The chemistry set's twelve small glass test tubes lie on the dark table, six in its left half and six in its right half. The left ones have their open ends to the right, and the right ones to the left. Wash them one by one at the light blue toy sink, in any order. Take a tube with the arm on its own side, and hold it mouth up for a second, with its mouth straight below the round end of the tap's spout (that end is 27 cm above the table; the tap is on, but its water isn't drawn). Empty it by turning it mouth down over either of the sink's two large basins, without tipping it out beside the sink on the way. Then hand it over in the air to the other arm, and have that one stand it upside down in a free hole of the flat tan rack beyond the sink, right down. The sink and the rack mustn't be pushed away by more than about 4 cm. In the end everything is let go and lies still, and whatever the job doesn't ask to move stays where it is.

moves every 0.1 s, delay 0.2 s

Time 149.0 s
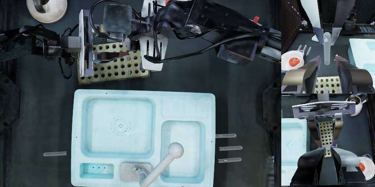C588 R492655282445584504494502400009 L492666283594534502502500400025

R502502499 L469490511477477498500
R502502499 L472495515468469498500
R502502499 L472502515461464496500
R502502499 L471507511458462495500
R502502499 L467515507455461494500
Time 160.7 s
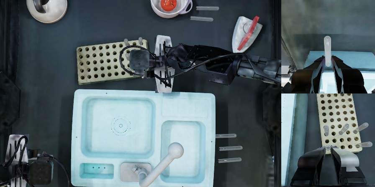C588 R501703273445584501500501400011 L437690211535594496505502600008

L566463502483511469492
L569460518489506464492
L567457530494502461492
R502493501 L558457539499497462492
R504487500 L552458544502494463492
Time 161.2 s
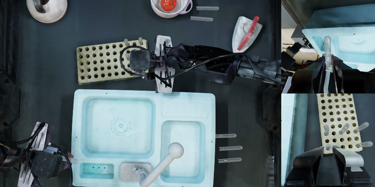C588 R501703273446584501500501400019 L463674214568568472527513596008

R506475500 L542468539503493466492
R507468500 L535478533503494469492
R508455501 L526488524499494473492
R508443502 L520493517497496475492
R506428507 L512496510496499476492
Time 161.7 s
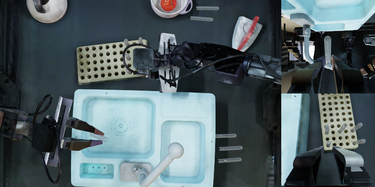C588 R505694272447585501501501400019 L481662229594528480522498598008

R505420512501502501500 L506496508496500477492
R502421519501504501513 L510495503495502479492
R499426523501504501513 L517494500495503481492
R500441521501504501507 L535496495495504484492
R501454517500504501500 L550495490496504486493
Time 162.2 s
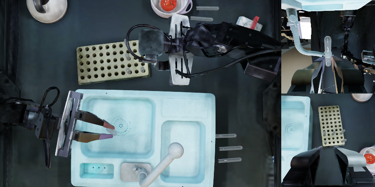C588 R507663278447584503498502400030 L486662230597497477523498597008

R500471509 L560499487497505488493
R499484504 L563502485497505490493
R498491501 L552496488498503493493
R497493501 L540488491499501495493
R497493501 L528484494499500496493
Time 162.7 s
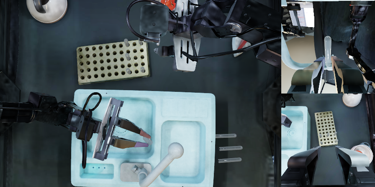C588 R508653282447585504495502400031 L510665224594483470530499595008

R497493501 L520485495
R497493501 L511486497
R497493501 L505488499
R498494501 L502489500
R497494501 L501490501
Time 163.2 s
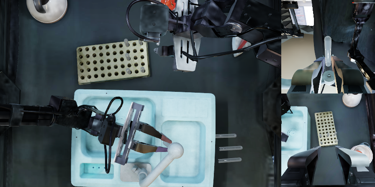C588 R508653282447585504495502400031 L518663222594482470530499595008

R498495500 L500489500
R499496500 L500489501
R499496500 L500489501
R499496501 L500489501
R498496500 L500489501
R498496500 L500489501
R498496500 L500489501
R498496500 L500491501
R499497500 L500492500
R499497500 L500494500
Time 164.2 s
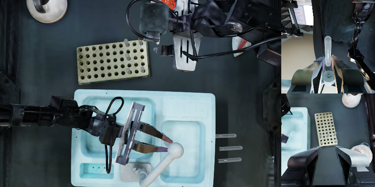C588 R508652282446584504495502400031 L519662222594481470530499595008

R500498500 L500496500
L499497500
L499497500
hold
hold
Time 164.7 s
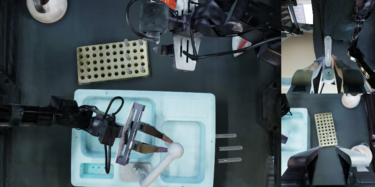C588 R508652282446584504494502400031 L519661222593480470530499595008

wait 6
L479500506507498502492
L458500512514496503492
L446502516525494502492
L444505519533492501492
L455508518544492498492
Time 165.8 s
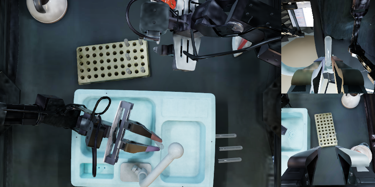C588 R508652282446584505494502400031 L507659224594485471527484595009

L466510515552494497492
L475511514557495495492
L479511514559497495492
L482512512559499494492
L483512512559500494492
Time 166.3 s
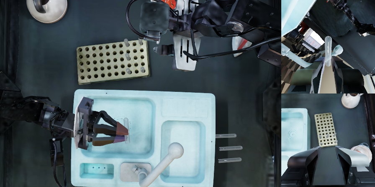C588 R508652282446584505494502400031 L491660229596498472513416552009

L486513508558502494492
L489512504558505494492
L493512501558508493492
L497512501558510493492
L500511502558511492492
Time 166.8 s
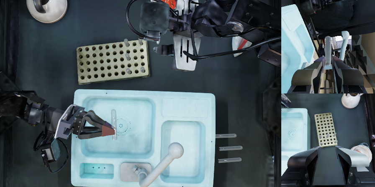C588 R508652282446584505494502400031 L485662230595510469496409460008

L502507504558511491493
L503507507553510491493
L504506509549510492493
L504505511538507494493
L504505510530505496493
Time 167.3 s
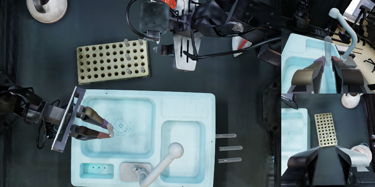C588 R508652282446584505494502400031 L484665231591523466471475407008

L504504507516502498493
L504504505507500500493
L505504505
L505504504
L505504504
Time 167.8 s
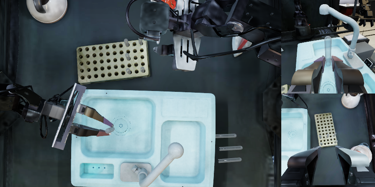C588 R508652282446584505494502400031 L484665233591527468466501406008

L504504504
L503505522500495503493
L502505539500491505493
L505505559501486505493
L507505568502484505493
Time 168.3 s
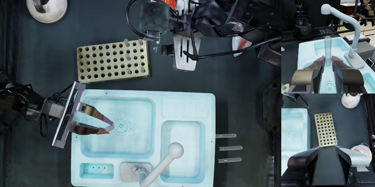C588 R508652282446584505494502400031 L484665238591529471470500405008

L514506570501484504493
L521507569500485503493
R489502501 L525509570500486503493
R480502501 L525509571499486502493
R472507500 L519509558499489502493
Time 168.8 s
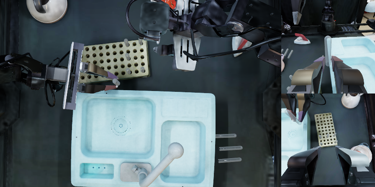C588 R507651283446584505494502400031 L489665266594532492491502400008

R469508498 L513509544499492501493
R471509498 L508508525499496501493
R474508498 L505507514499497501493
R481507499 L503506507
R486505499 L502506505
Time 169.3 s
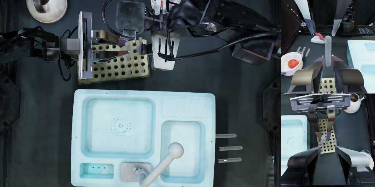C588 R496653283446584505494501400031 L494666282595532502501501400008

R491503499501499499494 L502506505
R495503498501499499494 L502506505
R497502498 L502506505
R498502498 L502507504
R498502499 L502507504
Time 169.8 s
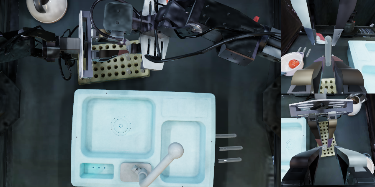C588 R493654283446584505494502400026 L494666282595532502502501400008

R498502498 L502506505
R498502497500499500474 L502506504
R498502498500499500474 L502506504
R499502501500500499488 L502506504
R499502501500500500491 L503506503
R499502502500500500491 L502506503
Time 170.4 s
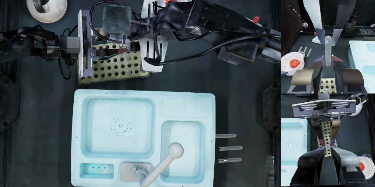C588 R492654282446584504495502400009 L494666283595532503503501400008

R499502502500500500491 L502506502
R499502501 L502506502
R499502501 L502506502
R499502501 L502506502
R499502501 L502506502
R499502501 L502506502
R499502501 L502506502
R498502500 L501505502
R498502500 L501505502
R499502501 L501505501
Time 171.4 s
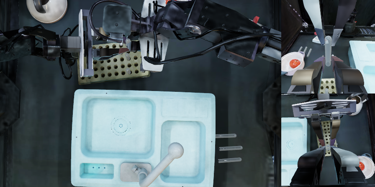C588 R493654282447584504494502400009 L494666283595532503503501400008

R499502501 L501505502
R499502501 L501505501
R498502501 L501505501
R498502501 L501505501
L501505501
R498502500 L501505501
L501504501
L501503501
L501503500
L500504501500500501518
L500504501500500501518
L501504500500500501513
R501502500
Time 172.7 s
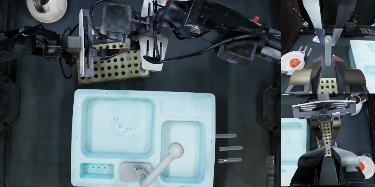C588 R492654283446584505494502400009 L494667283594533503503500400024

hold
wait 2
R501501499 L488496500
L477491500
L468483508494493498500
L466479519488486496500
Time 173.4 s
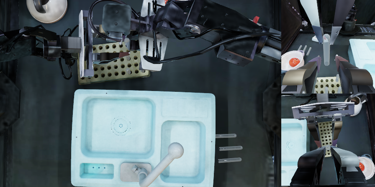C588 R492654282446584505494502400009 L492666282594533502502501400025

L470476532478475492507
L474475543470467489507
L473479546461463486500
L471483546457461484500
L467491540454462482500
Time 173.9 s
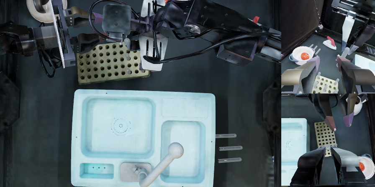C588 R492655282446584505494502400009 L481654296593526527536463414031

L466496534452463481500
L466502525450466479500
L466506517450467479500
L470509507450470478500
L472511500449471478500
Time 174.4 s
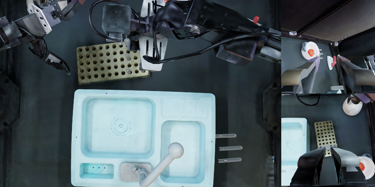C588 R492655282446584504494502400009 L468652309577534554546412489031

L478511489448473477500
L482512481446475477500
R502518501499502491491 L489508471446478477500
R504537502497503482491 L493505464445479477500
R509554503497505474492 L498500460448483479500
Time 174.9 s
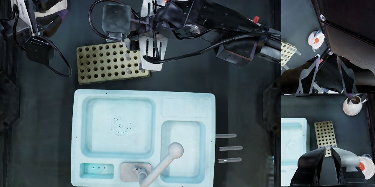C588 R492656283449586505494502400009 L459658303569554548505430571031

R512562503497506471492 L501496458452487481500
R511559501498505478492 L502493466462491486500
R510553501500504486492 L503492472470493489500
R507546499501502495492 L502494486484496494500
R507546497501501500492 L501496496494498497500
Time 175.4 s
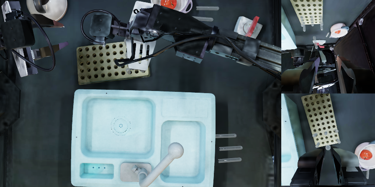C588 R495681285480598504487501401009 L458657286577560522478493597031

R506536496 L501498501
R505527496500500502492 L500498502
R505515498 L500499503
R503508497 L500499503
R504503498 L500499503
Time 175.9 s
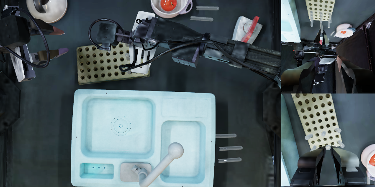C588 R496694285478598505486502401009 L459656284578559520477499597031

R504503498 L500499503
R504502498 L500499503
R504502498 L500499503
R504503498 L500499504
R504502498 L500499504
R504502498 L500499503
R504501498 L500499503
R502500499 L500500503
L500499503
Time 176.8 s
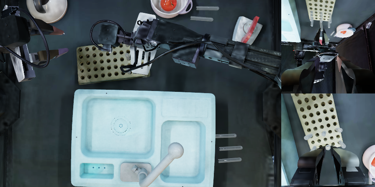C588 R497696285479598505486502401009 L459656284578559520477499597031

L500499503
L500500503
L500499503
R500498499 L500500503
L500499503
L500499503
L500499503
L500499503
L500499503
R500498500 L500500503
R500498500 L500500503
R500498500
R500497501
R500497501
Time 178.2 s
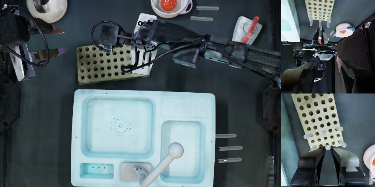C588 R497696285479598504486502401009 L459656284578559520476498597031

R500498500
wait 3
R499502501
R500505501
R500508500500500501492
R500509501
R500508500500500502492
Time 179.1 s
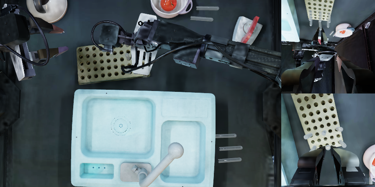C588 R497697285478598505486502401009 L459656285578559520476499597031

R501508500500500502492
R501506501501500505492
R501503501501500507492
R504503501501500510492
R506501502502501514492
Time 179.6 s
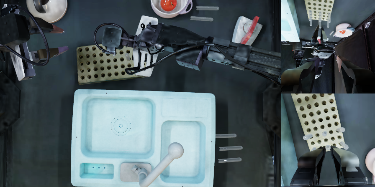C588 R497699284473596505487502401009 L459656285578559520476499597031

R506500503502502516492
R507502503502502517492
R506503503502502515492
R505504503502502513492
R503505503500502507492
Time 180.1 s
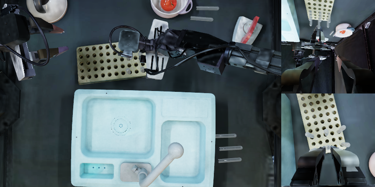C588 R500699283451587508488502401009 L459656285578559520476498597031

R502506503499502503492
R502506503
R502504503
R502504503
R502504503
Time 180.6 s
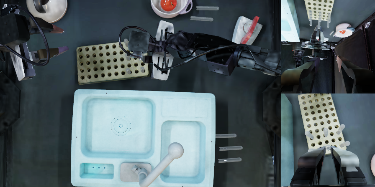C588 R500700283445583509487502401009 L459656285578559520476498597031

R502505503
R502504503
R502504503
R502504502
R501504501
R501503502
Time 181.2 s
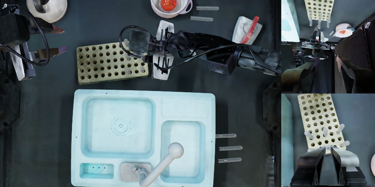C588 R500700283445583509487502401009 L459656285578559520476498597031

R501503502
R501503502
R501503502
R501503502
R501503502
R500503500
R500503500
R501504499
R500503500
R500503500
R500503500
R500503500
R500503500
R500503499
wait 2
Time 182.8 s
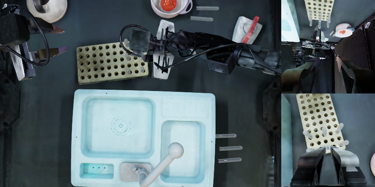C588 R501700284445583509486502401009 L459656285578559520476498597031

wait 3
R501502500
R501504500
R501505500
R501506499
R501504499
R501503499
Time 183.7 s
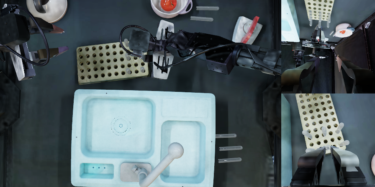C588 R500702284445583509486502401009 L459656285578559520476498597031

R501502499500500499514
R502501500500500499511
R502501499500500499508
hold
hold
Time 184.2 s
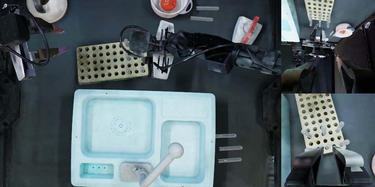C588 R501702284446584509487502401019 L459656285578559520476498597031

hold
R502494499
R504487498
R505476498
R506466499
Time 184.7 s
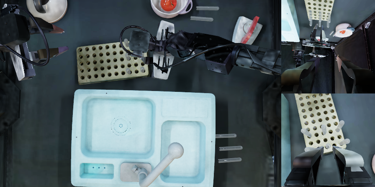C588 R502702284447585509486502401019 L459656285578559520476498597031

R509453499
R511442499
R522434498501500503500
R531432496501500503500
R547440489501499503506
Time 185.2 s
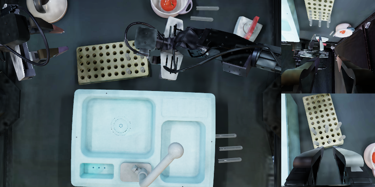C588 R507684282447585508487501401019 L459656285578559520476498597031

R560453483501499502506
R568468475500498502500
R572479471
R569494467
R565506465499498499500
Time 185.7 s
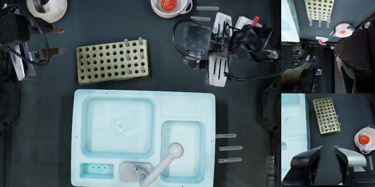C588 R533663274444582508488502401024 L459656285578559520476498597031

R551523463498500495500
R540536464498502491500
R526545463500502489500
R518548465502502488500
R512545467506501491500
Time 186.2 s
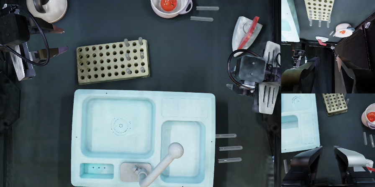C588 R555671259449586509484501401024 L459656285578559520476498597031

R508541469508499495500
R505536468509496500500
R504533468509494503500
R503528463507490508500
R504526460505487510500
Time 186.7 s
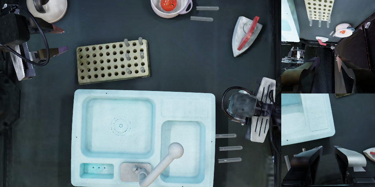C588 R559687243452586516480507402024 L459656285578559520476498597031

R506522458501484511500
R509520459499483510500
R510516466498486507500
R510513473499487505500
R506509486501492502500
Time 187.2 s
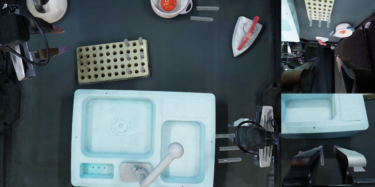C588 R562694224436577502496500400024 L459656285578559520476498597031

R503507496503495500500
R501506502503498500500
R501506502503499499500
R501505503503499499500
R501505503503499499500
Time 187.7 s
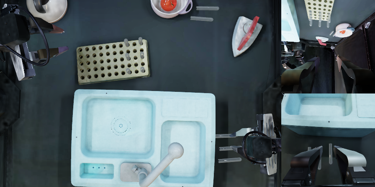C588 R563695220434575496503498400024 L459656285578559520476498597031

R501505503503499499500
R502505503503499499500
R501505502503499499500
R501505503504500499500
R501505503503500499500
R501505502503499499500
R501505502503499499500
R501504502503499499500
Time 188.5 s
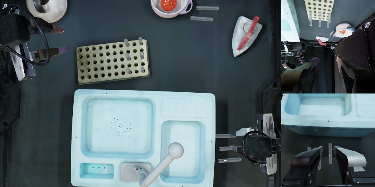C588 R563696221434575497502498400024 L459656285578559520476498597031

R501505502503499499500
R501504502503499499500
R501505502503499499500
R501505502503499499500
R501505502503499499500
R501505502503499499500
R501505503503499499500
R502505503503499498500
R502505503504499498500
R501505503503500499500
R501504502503500499500
R501504502503499499500
R501504502503499499500
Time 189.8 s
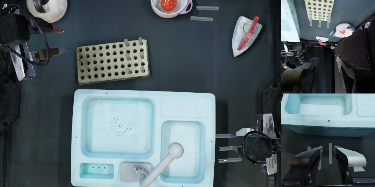C588 R564696221434575497502498400024 L459656285578559520476498597032

R501504502503499499500
R504513506506500490506
R507523510508500482506
R505527509505501476500
R502527505501501474500
R496528500497502481500
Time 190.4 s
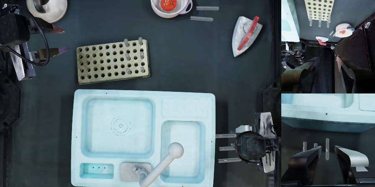C588 R565702223447585502505505400029 L459656285578559520476498597032

R490528497496503488500
R491524496497501494500
R493519498
R495511499
R498506500
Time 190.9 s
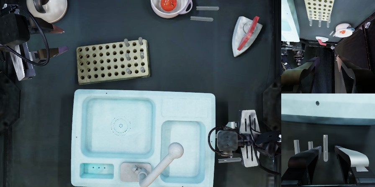C588 R563712223463593499503500400029 L459656285578559520476498597032

R499503500
R500503501
R500502501
R500502501
R500502501
R500503501
R500503501
R500502501
R500502501
R500502501
R500503501
R500503501
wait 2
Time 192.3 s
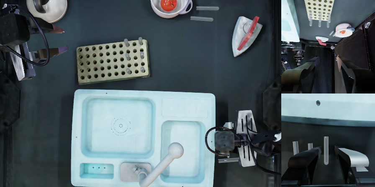C588 R562713223464593499504500400029 L459656285578559520476498597032

hold
R499501500
R499502499
R498502499
R498503499
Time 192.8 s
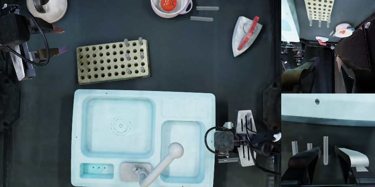C588 R562714223464593499504501400029 L459656285578559520476498597032

R499503500
R499503500
R499503500
R499503500
R499503500
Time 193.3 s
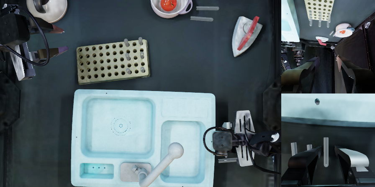C588 R561715223464593499504501400029 L459656285578559520476498597032

R499503499
R499503499
R499502499
R499502500
R499503499
